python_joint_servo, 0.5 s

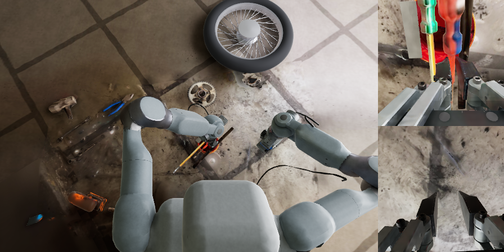R joints -1 28 -62 100 -20 2 -65, 377 -299 219, 0 0 -100, 70 71 0, 26. L joints -23 -86 105 -82 -135 36 -30, 389 -22 163, 0 0 -100, -72 -70 0, 9. Camera 57 59 1498, 31 1 -95, 1 -100 -1
right.servo_j([-0.023, 0.486, -1.090, 1.753, -0.354, 0.041, -1.138])
right.gripper.move(0.026)
left.servo_j([-0.403, -1.501, 1.824, -1.430, -2.359, 0.626, -0.518])
left.gripper.move(0.009)

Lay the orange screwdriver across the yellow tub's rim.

right.gripper.move(0.027)
left.servo_j([-0.363, -1.513, 1.828, -1.386, -2.330, 0.622, -0.504])
left.gripper.move(0.000)
